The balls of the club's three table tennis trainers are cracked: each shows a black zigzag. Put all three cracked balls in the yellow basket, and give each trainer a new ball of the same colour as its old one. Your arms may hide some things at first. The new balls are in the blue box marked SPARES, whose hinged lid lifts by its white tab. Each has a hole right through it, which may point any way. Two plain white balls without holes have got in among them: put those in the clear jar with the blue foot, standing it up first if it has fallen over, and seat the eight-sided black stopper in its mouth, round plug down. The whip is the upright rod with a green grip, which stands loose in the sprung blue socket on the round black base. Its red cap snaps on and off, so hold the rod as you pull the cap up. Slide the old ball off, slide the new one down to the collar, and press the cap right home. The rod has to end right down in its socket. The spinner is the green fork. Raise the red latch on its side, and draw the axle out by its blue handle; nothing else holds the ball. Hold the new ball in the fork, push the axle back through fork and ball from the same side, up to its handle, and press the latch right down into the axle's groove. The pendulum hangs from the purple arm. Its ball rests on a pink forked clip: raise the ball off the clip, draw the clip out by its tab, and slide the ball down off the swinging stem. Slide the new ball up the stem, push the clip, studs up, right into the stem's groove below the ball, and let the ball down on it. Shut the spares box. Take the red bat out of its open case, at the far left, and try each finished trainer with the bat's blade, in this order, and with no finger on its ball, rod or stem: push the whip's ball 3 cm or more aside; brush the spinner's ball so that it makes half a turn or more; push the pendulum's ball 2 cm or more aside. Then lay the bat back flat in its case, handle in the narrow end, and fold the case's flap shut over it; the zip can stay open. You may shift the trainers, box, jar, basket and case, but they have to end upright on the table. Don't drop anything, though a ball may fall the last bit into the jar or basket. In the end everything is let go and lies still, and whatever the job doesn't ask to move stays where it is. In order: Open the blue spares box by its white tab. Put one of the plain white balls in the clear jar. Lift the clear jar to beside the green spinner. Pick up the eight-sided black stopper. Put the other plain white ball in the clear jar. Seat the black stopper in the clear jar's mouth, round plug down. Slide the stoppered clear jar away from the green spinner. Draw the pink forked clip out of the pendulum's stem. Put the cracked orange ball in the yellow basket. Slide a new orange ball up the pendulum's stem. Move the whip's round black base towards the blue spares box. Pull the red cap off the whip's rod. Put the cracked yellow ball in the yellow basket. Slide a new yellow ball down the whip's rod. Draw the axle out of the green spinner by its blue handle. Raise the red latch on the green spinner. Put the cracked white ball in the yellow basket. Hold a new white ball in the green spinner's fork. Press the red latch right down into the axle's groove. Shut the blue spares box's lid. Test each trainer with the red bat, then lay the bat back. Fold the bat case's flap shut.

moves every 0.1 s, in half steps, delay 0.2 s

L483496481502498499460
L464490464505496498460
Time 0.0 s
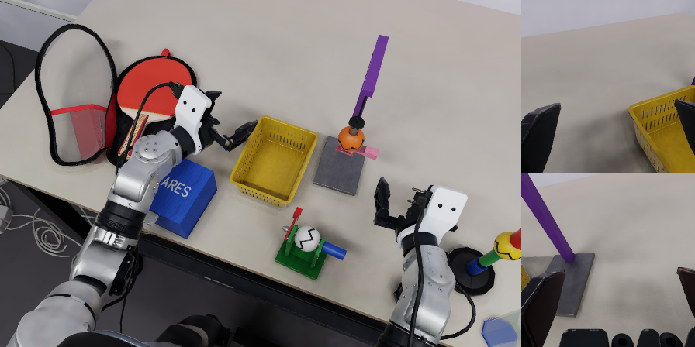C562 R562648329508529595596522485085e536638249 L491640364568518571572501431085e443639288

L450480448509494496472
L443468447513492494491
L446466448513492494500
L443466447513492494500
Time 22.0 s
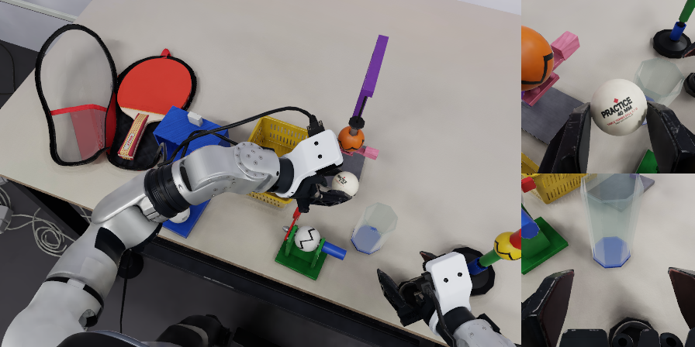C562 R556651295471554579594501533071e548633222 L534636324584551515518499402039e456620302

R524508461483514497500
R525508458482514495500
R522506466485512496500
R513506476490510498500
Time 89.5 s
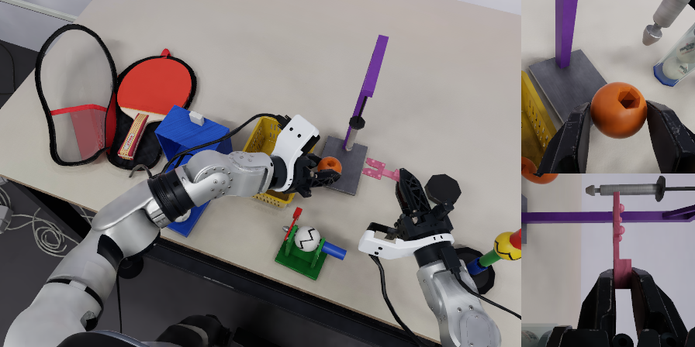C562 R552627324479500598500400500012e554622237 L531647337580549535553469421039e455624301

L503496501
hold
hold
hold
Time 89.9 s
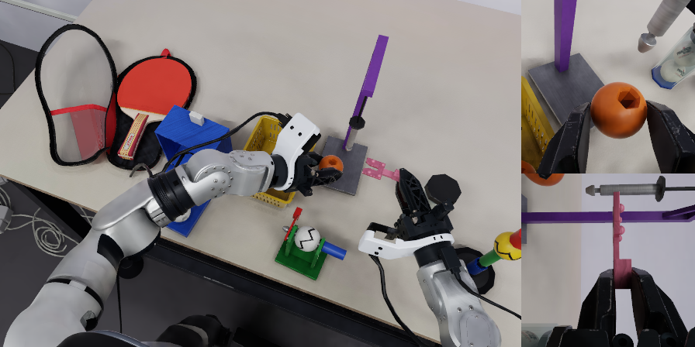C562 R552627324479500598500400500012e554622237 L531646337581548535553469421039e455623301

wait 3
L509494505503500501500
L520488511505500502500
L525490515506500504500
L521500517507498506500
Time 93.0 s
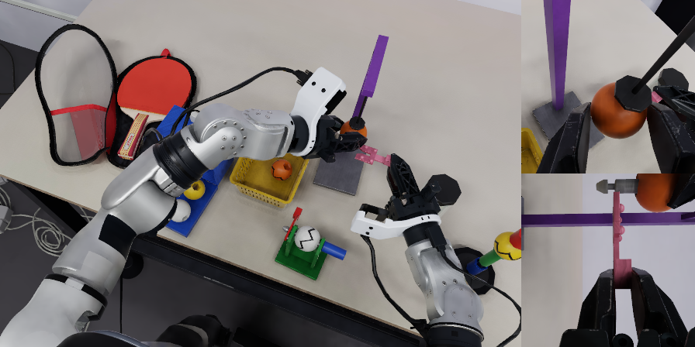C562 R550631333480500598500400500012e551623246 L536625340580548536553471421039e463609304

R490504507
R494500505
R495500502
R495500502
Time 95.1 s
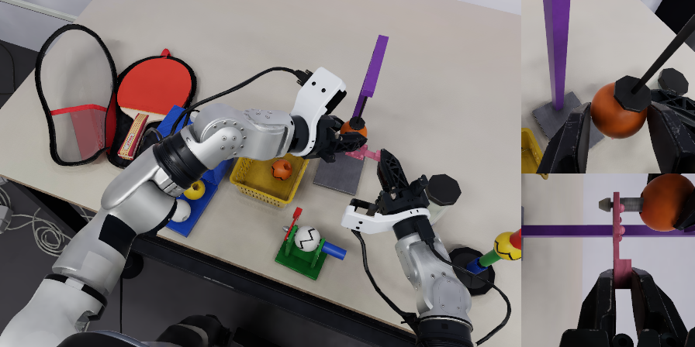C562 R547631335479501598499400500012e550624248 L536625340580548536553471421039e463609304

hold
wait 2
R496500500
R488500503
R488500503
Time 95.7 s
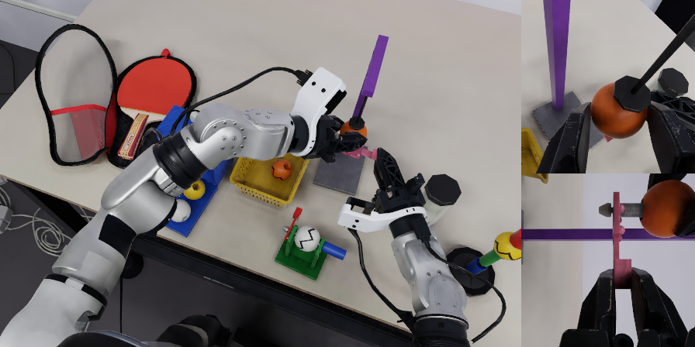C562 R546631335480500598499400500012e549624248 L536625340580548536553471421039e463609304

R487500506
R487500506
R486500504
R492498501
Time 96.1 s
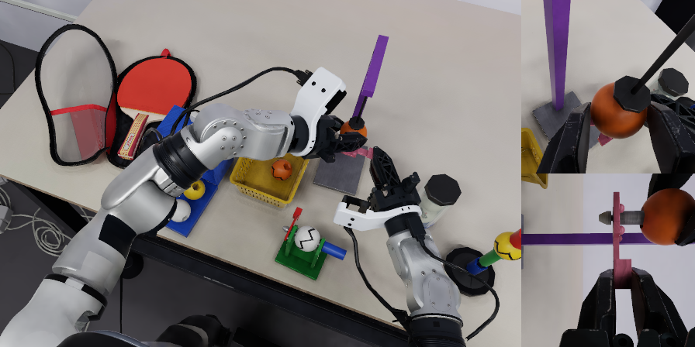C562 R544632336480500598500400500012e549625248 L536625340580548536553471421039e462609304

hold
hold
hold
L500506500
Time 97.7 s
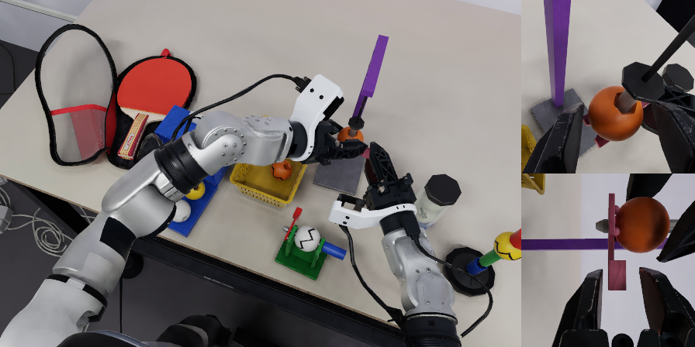C562 R543631336480500598500400500028e548625248 L536628340580548536553470421050e462612304

hold
hold
hold
hold
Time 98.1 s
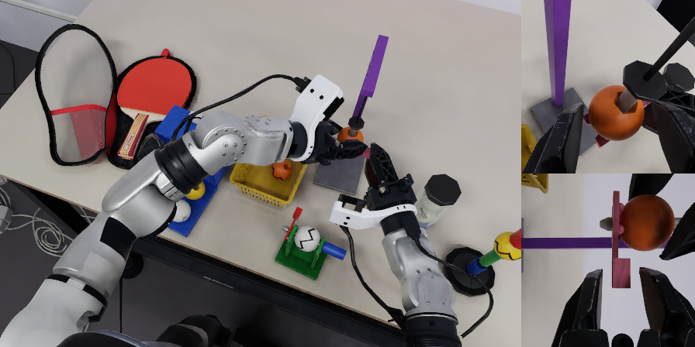C562 R543631336480500598499400500028e549625247 L536628340580548536553470421050e461612304

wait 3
R502500481 L489492494
R507500462 L475484487
R514496439500502504500 L463474477
R520490429501504511500 L457470473
R515486445501502513500 L468476477
R520482447500504520516 L476480480
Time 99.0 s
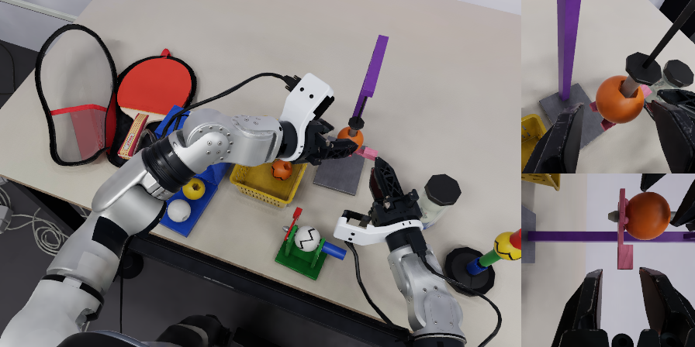C562 R546633327481502598500400502028e551626240 L530626338579549537555471421050e457612304

R530486440496506526516 L482486484
R533488437495506528510 L482488489
R531484438497506532500 L488492492
R534484434496506535500 L494496496
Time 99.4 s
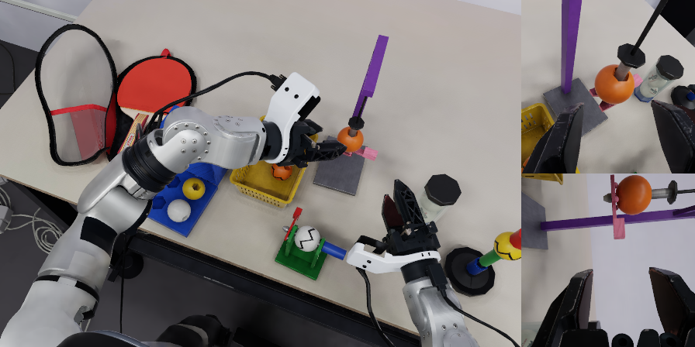C562 R551632317484502599512401504044e554625229 L527623336580548536554471421050e454613305

R533488441494508531500
R533492448496508535500
R537502450496510539500
R545516449494514545500 Le503512497
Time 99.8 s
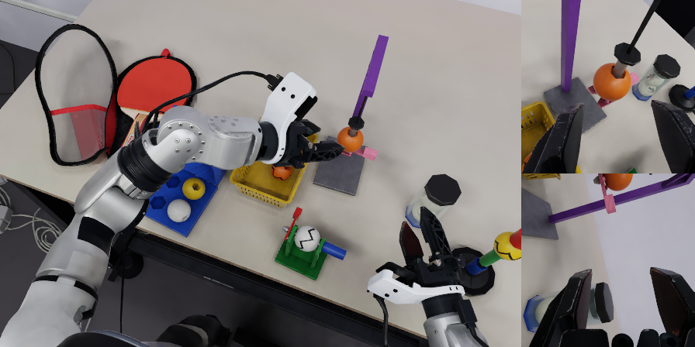C562 R556631307488503599530405507044e554622219 L526622335580548536553471420050e453613305

R547522454494516545500 Le505512496
R548526456494516545500
R548526456494516545500 L497500503
R548528461492516545500
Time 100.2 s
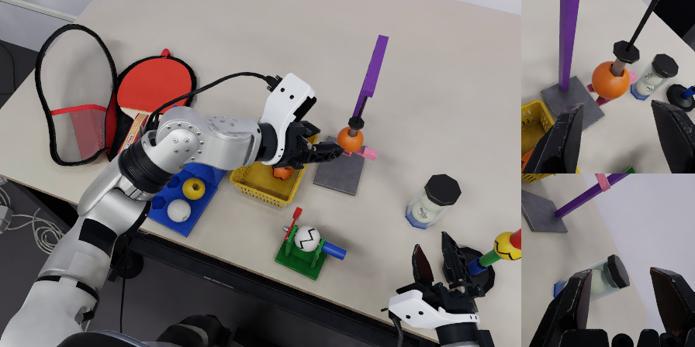C562 R563635299494505600554416507044e554621214 L526622335580548536553470421050e453614304

R546528466492516545500
R545528473494518545500
R543532478494518545500
R543532483492518545500
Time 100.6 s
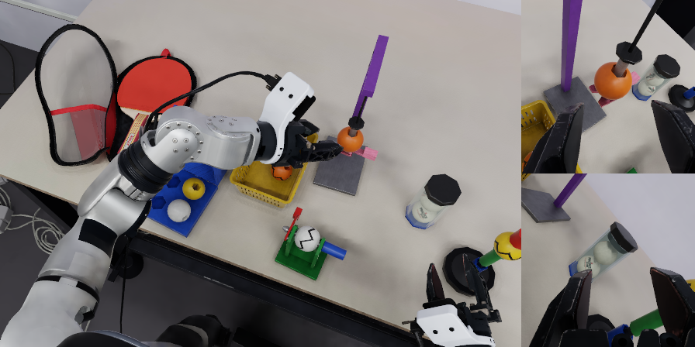C562 R569640294501509600574433505044e552622212 L526622335580548536553471421050e453614304

R543534483492518545500
R544534485492518545500
R544534485492518545500
R543534483492518545500
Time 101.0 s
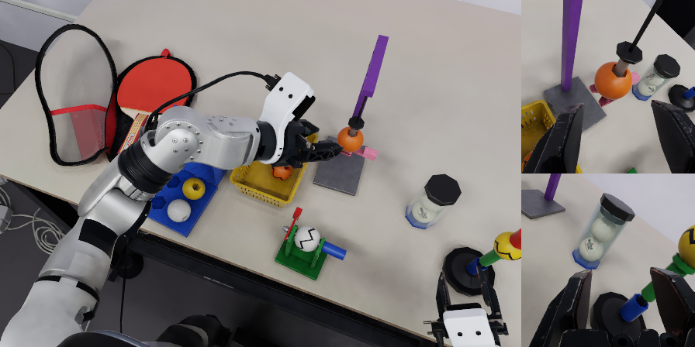C562 R575645292507513599589454500044e552624212 L526622335580548536553470421050e453614304

R540534482491518544500
R531524486494512531500
R527520488495510527500
R523520487496510524500
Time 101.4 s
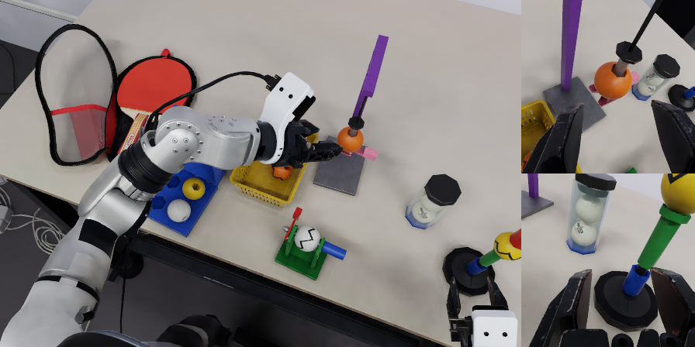C562 R581650291512519597597476493044e551626213 L526622335580548536553470421050e453615304

R522520486496510524500
R520518486497510521500
R515512489497506512500
R515512489497506512500
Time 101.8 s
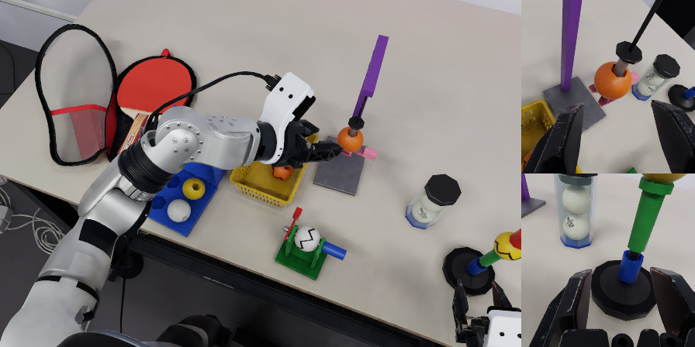C562 R584653290514522597599488489044e551626214 L526622335580548536553470421050e453615304

R515514489496506515500
R519516489495508518500
R515514489496506515500
R510510489497504508500
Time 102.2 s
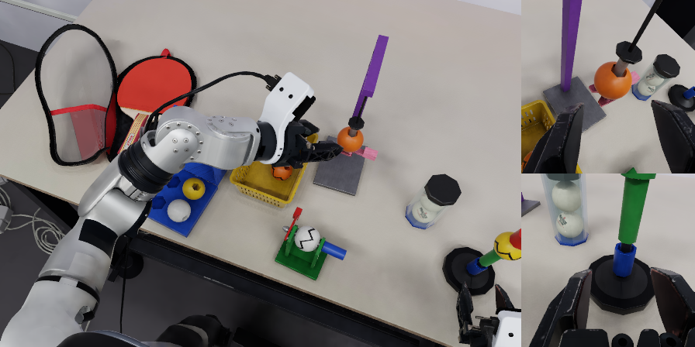C562 R586654290515524596599496486044e551627215 L526622335580548536553470421050e453615304

R507506490
R505504491
R505504491
R503504492
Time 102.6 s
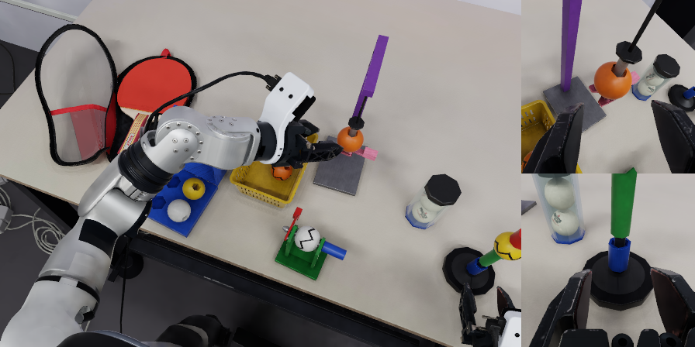C562 R586655290515525596599498485044e551627216 L526622335580548536553470421050e453615304

R503504492
R502504495
R503502497
hold
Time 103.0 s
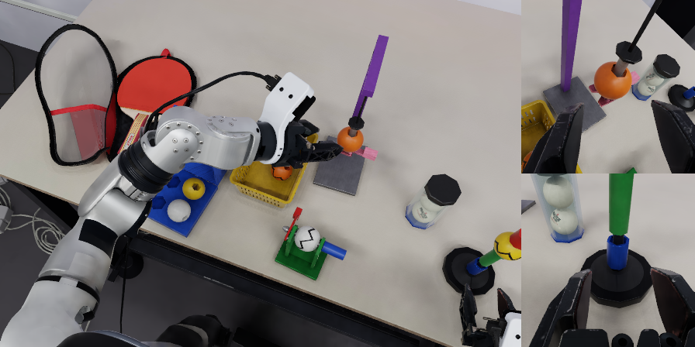C562 R587656289515526595599499485044e551627216 L526622335580548536553470421050e453615304

hold
hold
hold
R501502513
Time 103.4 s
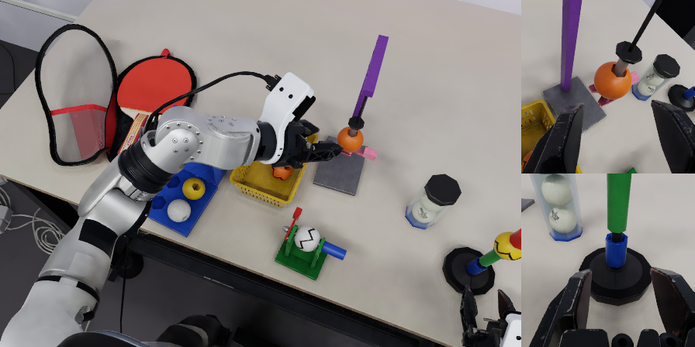C562 R587656289515526595599499484044e551627216 L526622335580548536553470421050e453615304

R502504523
R504510538
R501520541
R501522541
R501522537
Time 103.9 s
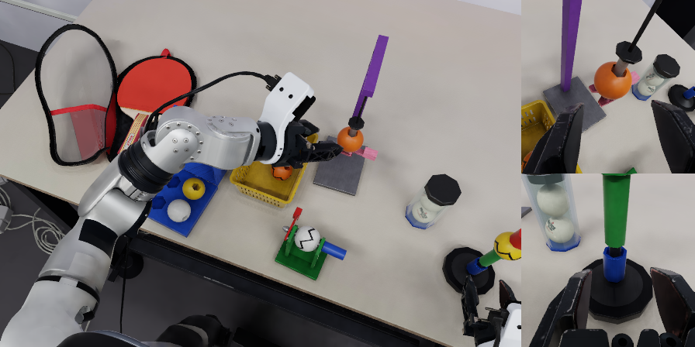C562 R588655294516524596599500483044e551628221 L526622335580548536553470421050e453615304

R499518522
R499516518
R498512519
R496508520
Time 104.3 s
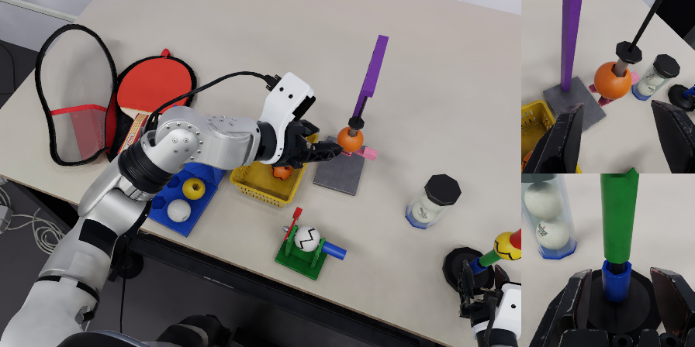C562 R589658299517525595599500483044e551630227 L526622335580548536553470421050e453615304

R494506511497498499460
R494504505497498499460
R493502508499496498470
R494504505499498498480
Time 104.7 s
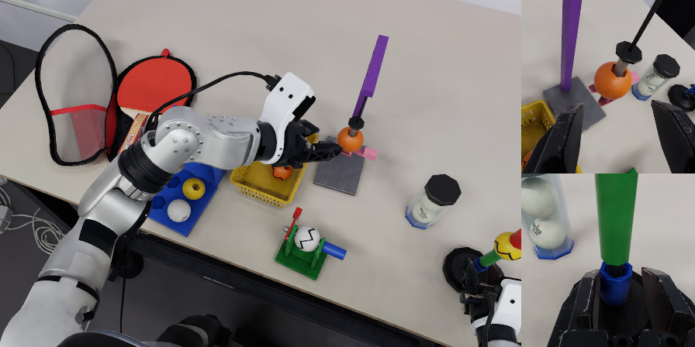C562 R589658300516525595599500483021e551630229 L526622335580548536553470421050e453615304

R494504505499498498480
R494502505497498499480
R494494505
R495486502
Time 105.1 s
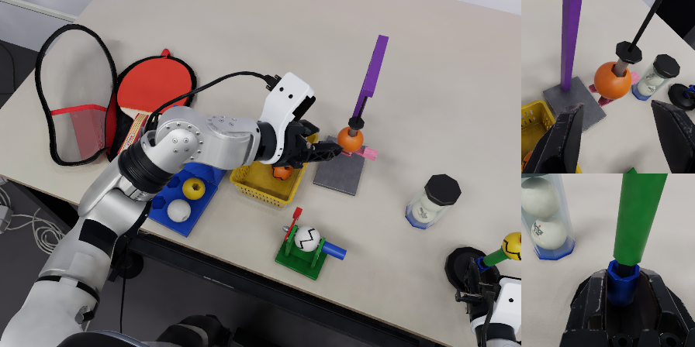C562 R589658301517525595599499483021e551630229 L526622335580548536553470421050e453615304

R495478502
R497472503
R500474504
R502474505508500499490
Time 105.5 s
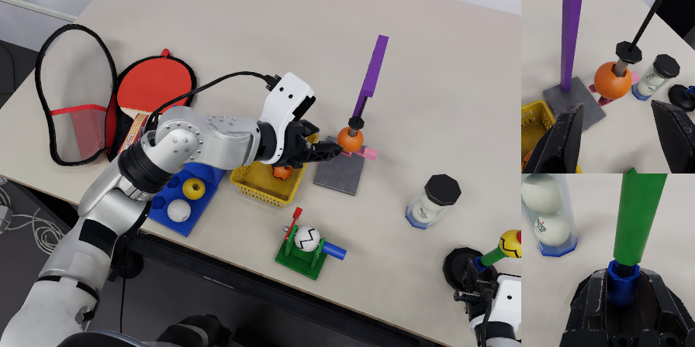C562 R588658301515529594599499484021e551629228 L526622335580548536553470421050e453615304

R505474506510500498490
R507474506510500498490
R507474506510502498490
R507474506510502498490
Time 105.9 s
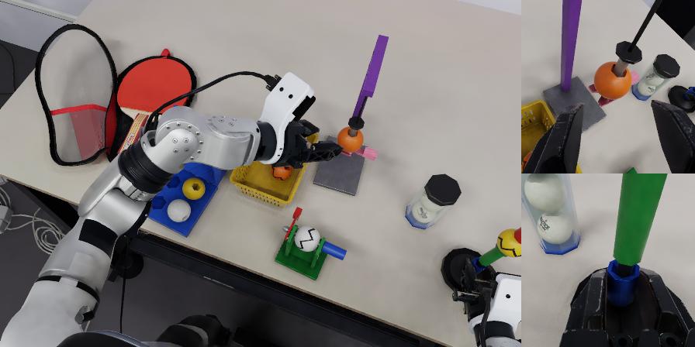C562 R588658300515531594599499485021e552629227 L526622335580548536553470421050e453615304

R507474506510502498490
R504478505508500499490
R504482505
R502488504
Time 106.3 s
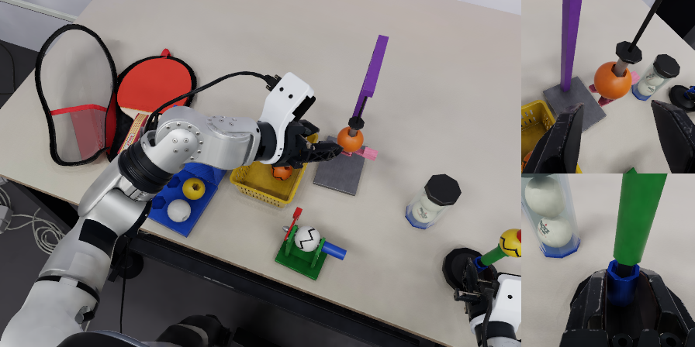C562 R588657301515528595599500484021e552629227 L526622335580548536553470421050e453615304

R501494502
R501496502
hold
hold
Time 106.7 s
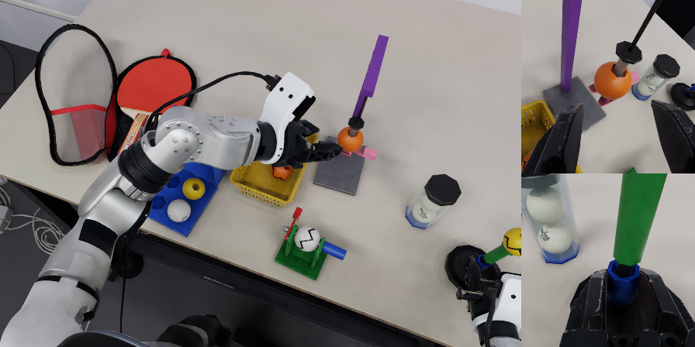C562 R588656301515527595599500484021e552628227 L526622335580548536553470421050e453615304

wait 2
R484500499500496500490 L500500500502502499500
R467498500500492500490
R443498500500484500490 L500500500504502498500
R428498500498480501490 L499500503504502498500
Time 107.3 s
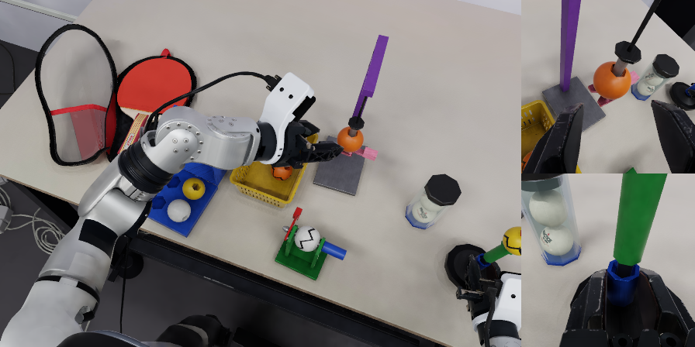C562 R586655301513526596599499486021e552628226 L526622335581548535552470420050e453615304

R419500502498478501490
R416500508498478501490 L499500503504504498500
R417504516501476502490
R421506520500476500490 L500500500504504498500
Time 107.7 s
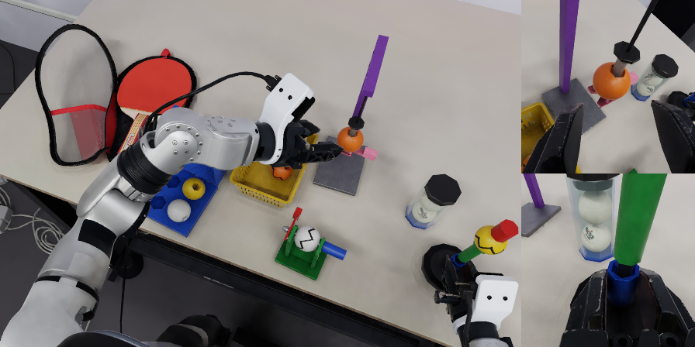C562 R574654301502526596600499498021e552628222 L526622335582546535551471419050e453615304

R424510526497478499490 L501500497502506499500
R422510531497476499490 L500500500504506498500
R426512536498476501490
R431516538498476501490 L501498502504504498500
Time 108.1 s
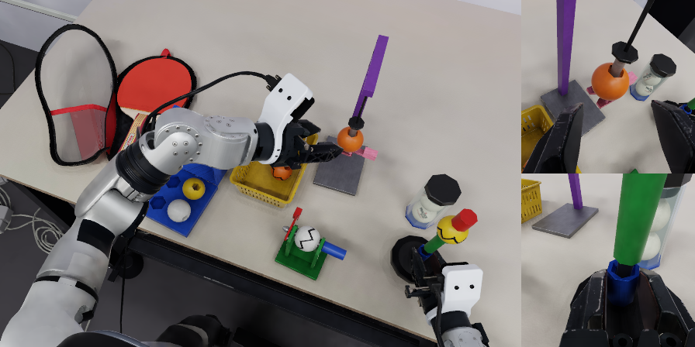C562 R562654306489526596599500511021e551629223 L526622335583545533548472417050e452615304

R443520535497478499490
R453526532497482499490 L498500501504504498500
R470530520497488499490 L500498500503504497500
R479530512497492499490 L500498500503504497500
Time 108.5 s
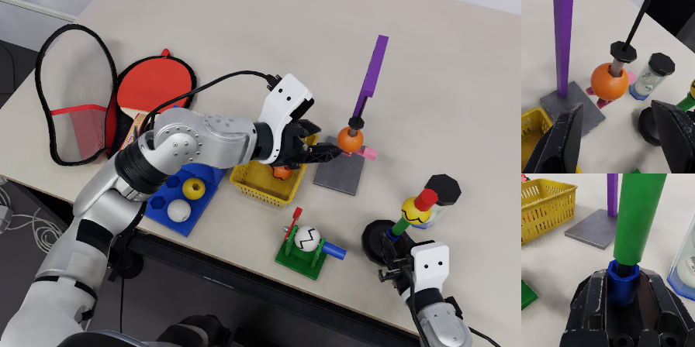C562 R552655313477525594597500524021e550631228 L526622335584544532547473416050e452615304

R489526505 L502500499504506498500
R490522502 L500500500504506498500
R490514502 L500500500504506498500
R491514500
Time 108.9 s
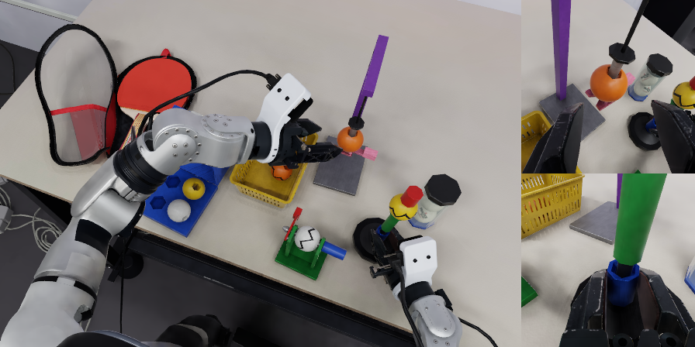C562 R551658314475525593596500526021e549632231 L526622335585543531544474414050e451615304

R491514500497498499524 L500500500504504498500
R488514499496498500524
R488516499496498500520 L499506494504504498500
R489530494490498502500 L501508484504506498500
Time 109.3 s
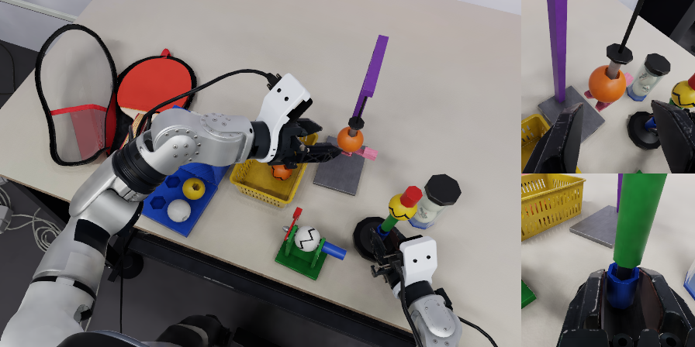C562 R551656315474522594596497527040e549633232 L526622335586542530543475413050e450615304

R498518477490500502500 L510520465507512497494
R504504461492500501500 L519528450511518495494
R508472450 L533532443516528493488
R511446451503498503500 L544532443522536490490
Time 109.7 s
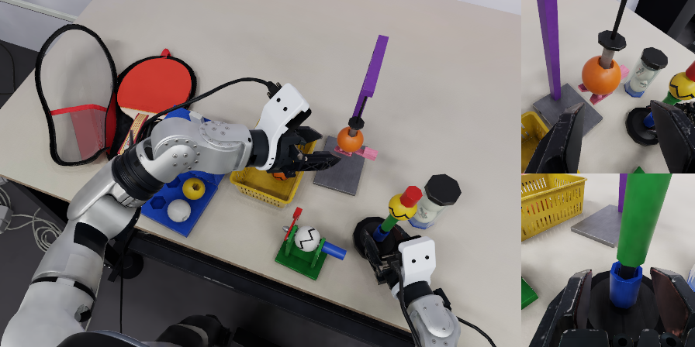C562 R551658312474527593596498528044e550631229 L527626331588540526538476411046e450618303

R508428464506496504500 L544532451523536492494
R503416477508496507500 L538534458521534493500
R500420485508496507500 L532530468515530495500
R500424487505496506500 L529534472514528496500
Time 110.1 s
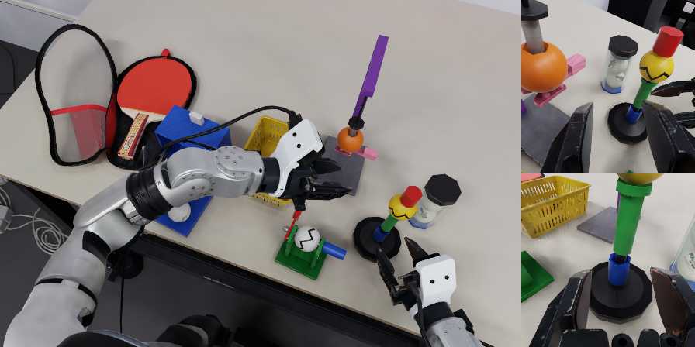C562 R553648305473524593596497529044e553626221 L534631322594533512517485403036e451622302

R500428491505496506500 L526532475512526497500
R503434492505496506500 L524528476512522497500
R502444495505496506500e504486494 L520526480510518498500
R503462497 L513516485508512499500
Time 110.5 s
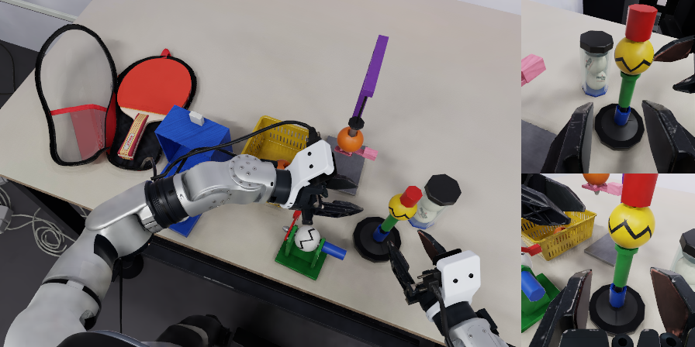C562 R554636303470521593595499531044e555620218 L539637317595530500502492400036e454624301

R504468498 L510514489506510499500
R503474497501500502500 L508512490504510498500
R505474496 L510512489504510498500
R503474497503500503500 L508510490504510498500
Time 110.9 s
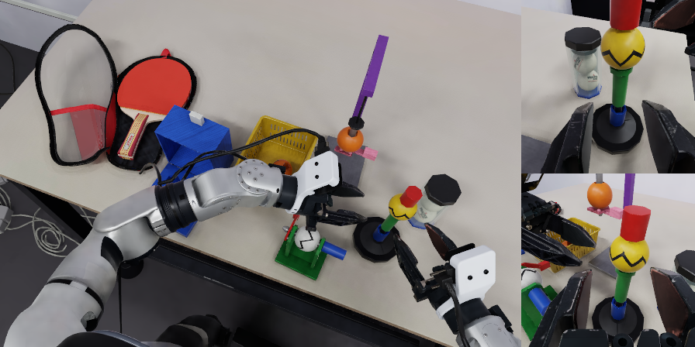C562 R554630303468520593595499533044e556618218 L541639315595530495496495400036e456625300

R504476498 L508510490504508500500
R504478498 L508508490504508498500
R505480498501498502500 L508506490504508498500
R503482497 L507504492504508498500
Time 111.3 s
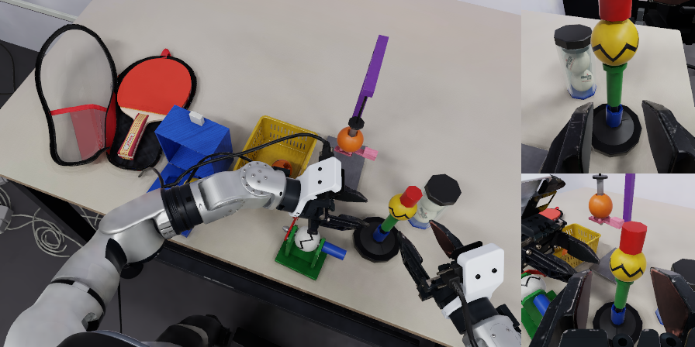C562 R554626303468518593594499533044e556616217 L542641314595529491492497400036e457625299

R505486498 L504504494
R508494499 L505500496
R504496500 L502498495
R506496499 L503498497
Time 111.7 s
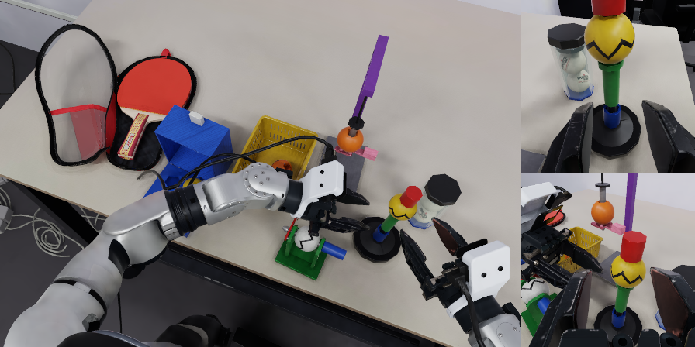C562 R554624302466518592594499535044e556615217 L543642313595529489489498401036e458626299

R506498499 L502498495
R506498499 L503498497
R506498499
R504500498
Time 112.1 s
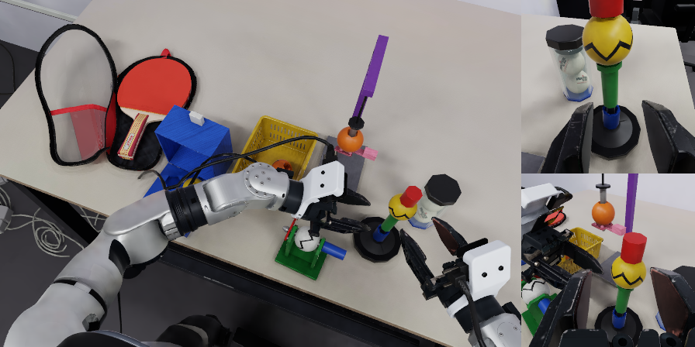C562 R554624302466518592594499534044e557615217 L543642313595529489489499401036e458625299

hold
hold
hold
hold
